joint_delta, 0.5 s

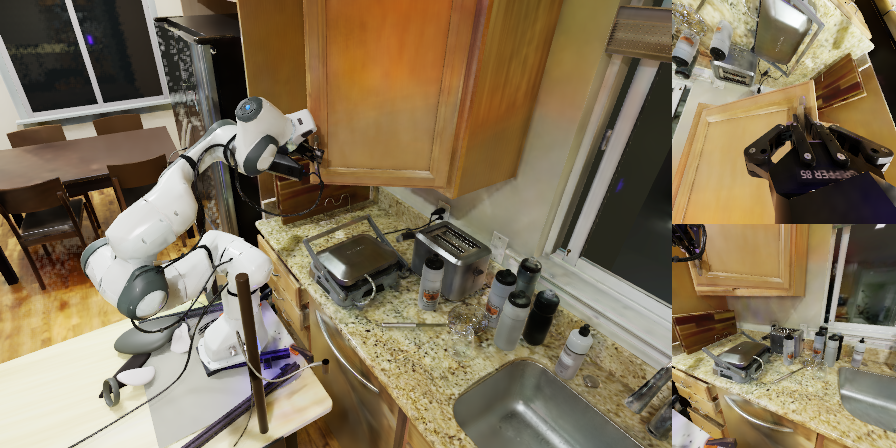R joints 22 -80 -11 -154 -2 124 -11, 309 65 591, 68 35 -65, -45 89 0, 15. Camera -223 -925 1085, 44 72 -54, 85 -52 0

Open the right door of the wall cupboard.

R514474460510489463452485
